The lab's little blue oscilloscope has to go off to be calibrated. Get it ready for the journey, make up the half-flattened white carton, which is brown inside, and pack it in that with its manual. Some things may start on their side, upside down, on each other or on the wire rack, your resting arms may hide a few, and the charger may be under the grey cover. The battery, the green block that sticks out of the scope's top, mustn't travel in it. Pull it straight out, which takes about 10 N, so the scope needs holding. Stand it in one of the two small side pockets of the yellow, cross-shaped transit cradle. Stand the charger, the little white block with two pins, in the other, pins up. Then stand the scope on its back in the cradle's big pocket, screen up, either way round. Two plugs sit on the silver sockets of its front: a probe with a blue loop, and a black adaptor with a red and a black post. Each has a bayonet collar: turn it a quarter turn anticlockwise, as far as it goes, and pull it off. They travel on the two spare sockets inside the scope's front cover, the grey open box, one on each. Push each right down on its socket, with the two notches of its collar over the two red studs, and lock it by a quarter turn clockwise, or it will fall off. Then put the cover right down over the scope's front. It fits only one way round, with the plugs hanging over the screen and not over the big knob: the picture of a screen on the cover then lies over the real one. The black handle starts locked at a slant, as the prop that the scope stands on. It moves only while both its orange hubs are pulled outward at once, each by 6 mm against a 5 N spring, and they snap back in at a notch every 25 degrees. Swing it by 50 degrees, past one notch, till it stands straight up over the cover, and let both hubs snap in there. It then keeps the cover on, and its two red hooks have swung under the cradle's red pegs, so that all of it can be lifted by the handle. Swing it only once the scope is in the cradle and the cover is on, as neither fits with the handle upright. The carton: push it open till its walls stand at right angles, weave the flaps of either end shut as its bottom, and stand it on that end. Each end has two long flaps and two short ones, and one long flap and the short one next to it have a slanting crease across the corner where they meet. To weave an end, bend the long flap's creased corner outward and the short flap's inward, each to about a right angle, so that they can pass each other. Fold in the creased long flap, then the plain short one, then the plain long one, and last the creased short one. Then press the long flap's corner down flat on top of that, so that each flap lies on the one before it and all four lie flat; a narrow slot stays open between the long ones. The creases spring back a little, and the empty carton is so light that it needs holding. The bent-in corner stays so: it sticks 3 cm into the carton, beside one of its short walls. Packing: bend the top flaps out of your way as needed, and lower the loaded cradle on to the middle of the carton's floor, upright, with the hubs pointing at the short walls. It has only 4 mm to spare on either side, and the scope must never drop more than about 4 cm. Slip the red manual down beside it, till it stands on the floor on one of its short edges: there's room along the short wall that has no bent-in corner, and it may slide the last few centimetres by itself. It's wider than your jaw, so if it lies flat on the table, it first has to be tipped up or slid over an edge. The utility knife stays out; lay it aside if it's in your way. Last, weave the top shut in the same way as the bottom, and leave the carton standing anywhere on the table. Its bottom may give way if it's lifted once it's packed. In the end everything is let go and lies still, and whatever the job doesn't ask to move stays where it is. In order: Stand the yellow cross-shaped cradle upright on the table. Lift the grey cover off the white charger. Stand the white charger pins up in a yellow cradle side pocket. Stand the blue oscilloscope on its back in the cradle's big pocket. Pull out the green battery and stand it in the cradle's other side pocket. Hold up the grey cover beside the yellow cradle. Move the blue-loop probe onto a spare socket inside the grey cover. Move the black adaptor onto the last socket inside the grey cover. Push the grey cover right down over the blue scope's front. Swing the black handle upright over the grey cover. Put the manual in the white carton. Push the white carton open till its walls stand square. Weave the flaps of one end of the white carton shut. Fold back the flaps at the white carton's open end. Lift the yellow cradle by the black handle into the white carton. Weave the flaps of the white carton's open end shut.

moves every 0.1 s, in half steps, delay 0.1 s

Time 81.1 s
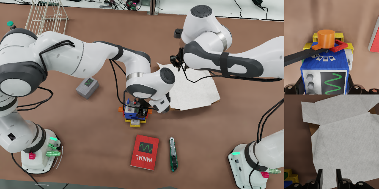C565 R549715387500600500600500494026e624610300 L495749349470595502494500400065e412625337

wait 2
L503508499
L503514499
L502516501
L502514501
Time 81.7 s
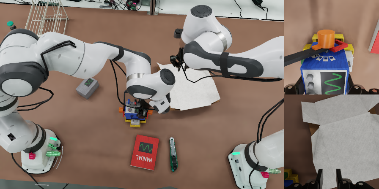C565 R549715387500600500600500494026e624610300 L496751349470595502494500400065e413625337

L502512501
L501512498
L500516500
L499516502
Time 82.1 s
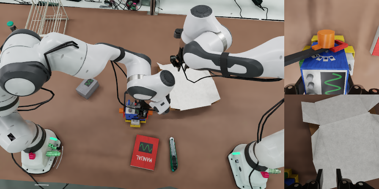C565 R549715387500600500600500494026e624610300 L496754349470595502494500400065e414626338

L500514500
L500500500
L500500500
hold
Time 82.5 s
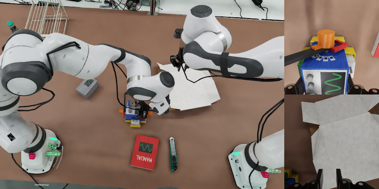C565 R549715387500600500600500494026e624610300 L496755349470595502494500400065e415627338

hold
L498458499
L496416498
L488400516
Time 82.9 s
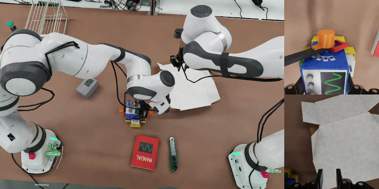C565 R549715387500600500600500494026e624610300 L496751349470595502494501400065e413626338

L477420534
L475472543
L481492535
L487496523
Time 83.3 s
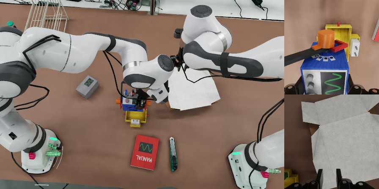C565 R549715387500600500600500494026e624610300 L492737357470595502494500400065e406620334

L490494515
L490494517
L490496515
L492496512
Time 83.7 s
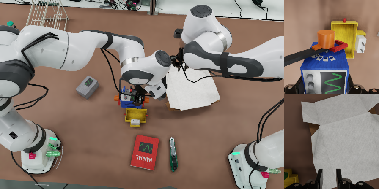C565 R549715387500600500600500494026e624610300 L490736360470595502494501400065e405620334

L493496510
L492496512
L493496510
L496498505
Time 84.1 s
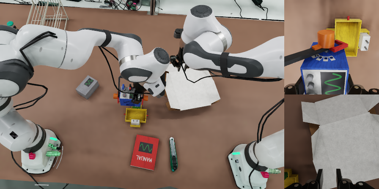C565 R549715387500600500600500494026e624610300 L489736363470595502494501400065e405620334

hold
hold
hold
hold
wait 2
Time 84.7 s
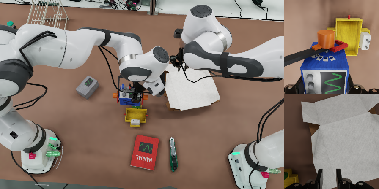C565 R549715387500600500600500494026e624610300 L489736363470595502494500400065e405620334

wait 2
L514506476
L527512448
L525512452
L523514460497500501490
L520512472
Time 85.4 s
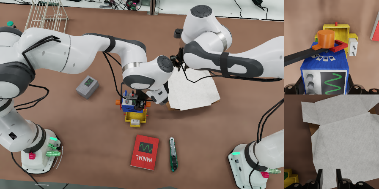C565 R549715387500600500600500494026e624610300 L493738354470595502494500400065e407621334

L520514467
L511522476
L503528499
L503534504
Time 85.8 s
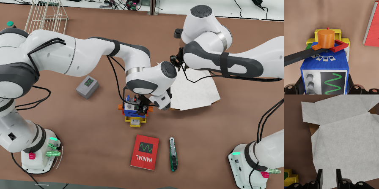C565 R549715387500600500600500494026e624610300 L495741349470595501494499400065e409622335

L504528500
L504518500
L502514501
L501518503
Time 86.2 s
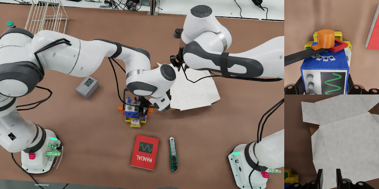C565 R549715387500600500600500494026e624610300 L496745349470595500494499400065e411624336

L501518503
L502518501
L502512501
L502508501
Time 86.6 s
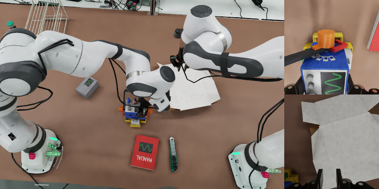C565 R549715387500600500600500494026e624610300 L495748349470595500494499400065e412624337

L503502504
hold
hold
hold
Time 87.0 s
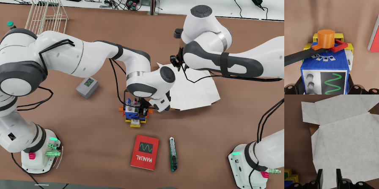C565 R549715387500600500600500494026e624610300 L496749349470595501494499400065e412625337

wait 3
L498506499
L499512497
L499516497
L501516498
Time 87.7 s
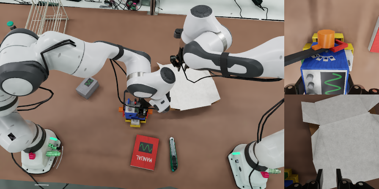C565 R549715387500600500600500494026e624610300 L496750349469595501494499400065e413625338

L500514500
L500512500
L500514500
L500514500
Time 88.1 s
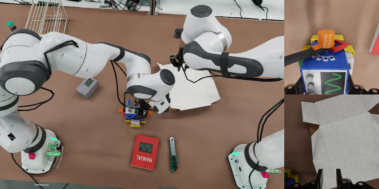C565 R549715387500600500600500494026e624610300 L496753349469595501494499400065e414626339

L502514501
L502514501
L500516500
L500514500
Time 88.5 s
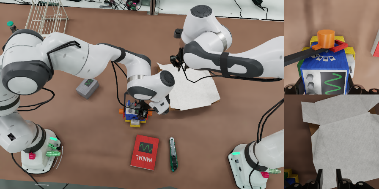C565 R549715387500600500600500494026e624610300 L496756349469595501494499400065e415627339

L500514500
L501514498
L501514498
L500514500
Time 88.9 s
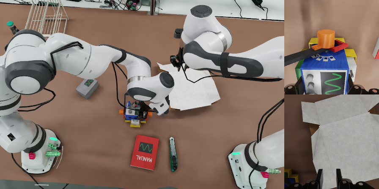C565 R549715387500600500600500494026e624610300 L496758349469595501494499400065e416628340

L500514500
L500514500
L501508498
L500506500
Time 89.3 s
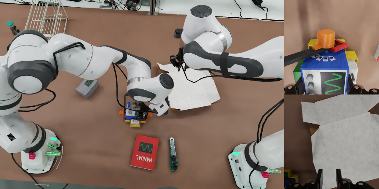C565 R549715387500600500600500494026e624610300 L496760349469595501494499400065e417629341

L500506500
L500506500
L500506500
L500506500
L500506500
L500500500
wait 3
L500500500500500500514
L500500500500500500513
L500500500500500500513
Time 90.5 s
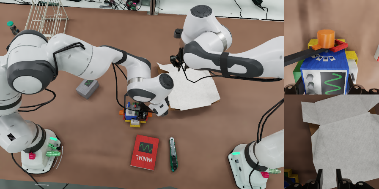C565 R549715387500600500600500494026e624610300 L496760349470595501494499400071e416629340

L498500499500500500506
hold
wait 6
L509470500
L518442500
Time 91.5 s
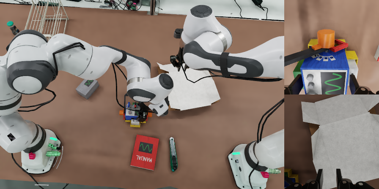C565 R549715387500600500600500494026e624610300 L496760349470595501494499400078e416628340

L525422499
L514454498
L504464506499498502500
L498452514499496502500
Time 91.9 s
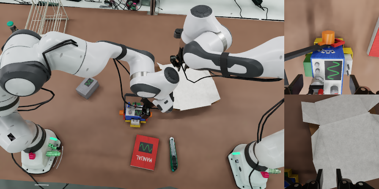C565 R549715387500600500600500494026e624610300 L499748349470595501494500400078e414626338

L500436518500494500500
L485440522501492498500
L471456528503490499500
L461454539503488499500
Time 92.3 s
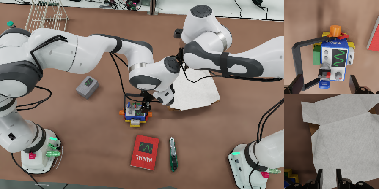C565 R549715387500600500600500494026e624610300 L496736355470596501501501400078e408622335

L461452539502486496500
L460460538502486496500
L456468541504486497500
L456474541504484497506
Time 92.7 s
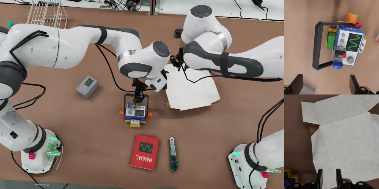C565 R549715387500600500600500494026e624610300 L489728362472596500510503401078e401617331

L452478541502482496506
L448482544503482495505
L446486543503482495500
L446488539503482495500
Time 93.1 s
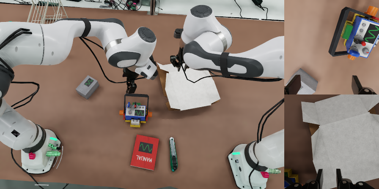C565 R549715387500600500600500494026e624610300 L478722373475597499526505404084e393613326

L444492540503480495500
L468496525502488496500
R473506487 L466500520502488496500
R448514473 L458500522503484495500
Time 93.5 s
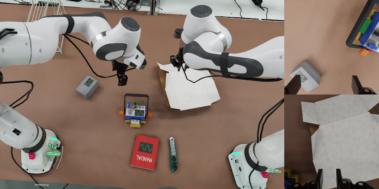C565 R548715387500600500600500494026e623610301 L469721379478597498536506407084e388611322

R430520465 L435500540503478493500
R463512485 L459500525503488495500
R466508488 L467506513503490495500
R453512482 L458510518503482495500
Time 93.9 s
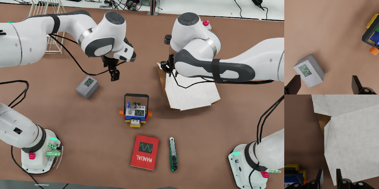C565 R538718381500600500600500494026e620611304 L460721384482598497547506412084e383610317

R431520468 L432510532503476493500
R459514483 L459506521503488495500
R468508489 L469512510503490495500
R454510480 L459518512503482495500
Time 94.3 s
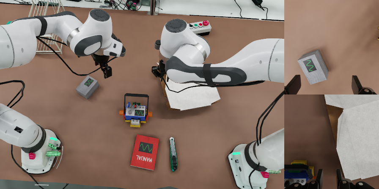C565 R528720377500600500600500494026e617612307 L450723389486599497558506419084e380609313

R432518466 L434522522504478491500
R458514482 L461512512503488495500
R467510491 L471520504503490495500
R455512483 L465532508501484494500
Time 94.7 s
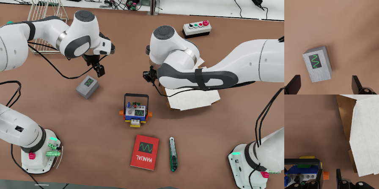C565 R518723372500600500600500494026e613614311 L440727392490599498568505427084e377609309

R432520466 L445546514502480490500
R458512480 L465526508503490495500
R466508488 L479526503502492496500
R455510483 L474540503503486495500
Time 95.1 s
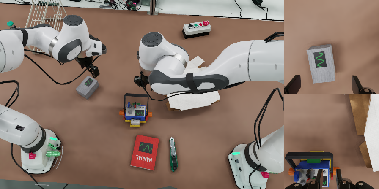C565 R508726367500600500600500493026e607617316 L432734393495600498576503435084e375609308

R432520466 L455562507503482493500
R458514480 L471540504503490495500
R466508488 L489530504501494498500
R460506486 L493530506501494498500
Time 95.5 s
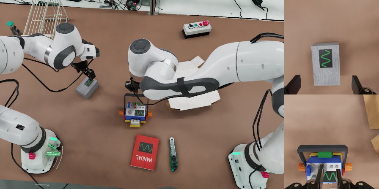C565 R498728362500600500600500493026e602621319 L425742394498600500582501443084e376609310

R447514473 L485546504501494498500
R457514479 L487538505502496496500
R482504496 L496516503
R488506497
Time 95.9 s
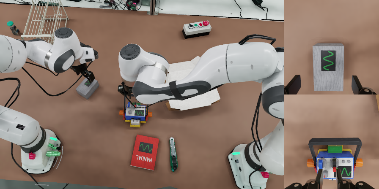C565 R490731358500600500600500494026e597624321 L423749394500600500584501446084e377609313

R486512493
R479516492
R482514496
R489508499
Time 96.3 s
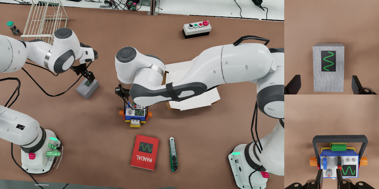C565 R487733356500600500600500494026e595626322 L423749395500600501584500445084e377609314

R490508498
R489508495
R488510497
R492508498
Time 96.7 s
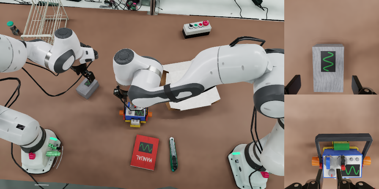C565 R485735355500600500600500494026e593627322 L423750395500600500584500445084e377609314

R496504500
hold
hold
hold
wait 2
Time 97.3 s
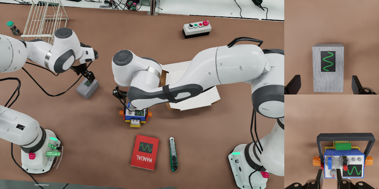C565 R484735355500600500600500494026e592628323 L423750394500600500584500445084e377609315

hold
R499518502 L500530500
R499536502 L500558500
R497544501 L501568503
R497538501 L500552504
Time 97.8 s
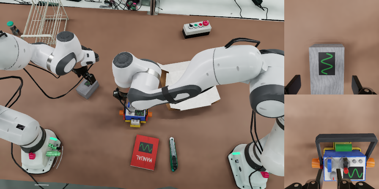C565 R484741356500600500600500494026e591629324 L423759394500600499584499445084e379610321

R499524502 L498534504
R500522500 L499530502
R497520501 L499530502
R497514501 L499518502
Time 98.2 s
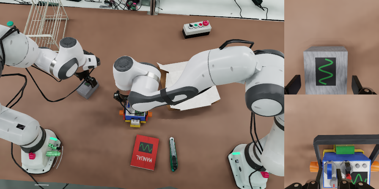C565 R484745356500600500600500494026e590630325 L423765394500600500584500445084e382611329

R500508500 L499514502
R500506500 L499512502
R500508500 L499516502
R498510499 L499516502
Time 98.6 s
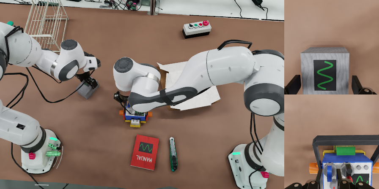C565 R484747356500600500600500494026e590631325 L423768394500600500584500445084e383612332

R498508499 L501514503
R500506500 L501512503
R500504500500502500474 L498506504500500500460
R500502500500502500474 L498500504500500500460
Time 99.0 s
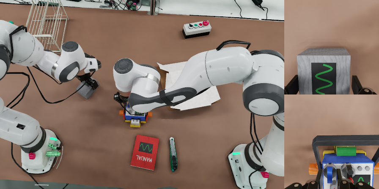C565 R484748356500600500600500493022e589631325 L423771394500600500584500445081e384613335

R498502499500500500478 L499498502500500500460
R500502500500500500488 L500500500500500500460
R499502502500500500492 L500500500500500500460
R499502502500500500492 L500500500500500500460
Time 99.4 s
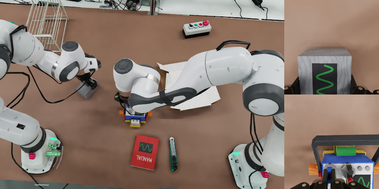C565 R484748356500600500600500493008e589631325 L423771395500600499584500445073e384613336

R500502500500500500492
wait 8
R500500500500462500492
R500500500500426500492
R500502500497428501492 L502470501
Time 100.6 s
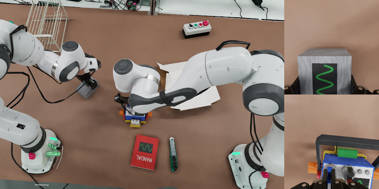C565 R484748355500600501598500520008e589632326 L423771395500600499584500445073e383613333

R501500503497440501492 L504440502501500498490
R499502502498444499492 L503416499500500496490
R500502500498466499492 L500446496
R500502500500466500492 L504458497499502493490
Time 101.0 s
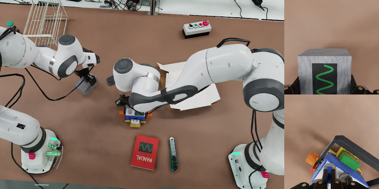C565 R484748356500600500585500553008e590633328 L423759395502600500584499445073e381610324

R500502500500452500492 L513450506500504487490
R501502498500446500492 L516424508500504482490
R502500501500466500492 L508446497498502490490
R500500500499466502492 L510456498498502490490
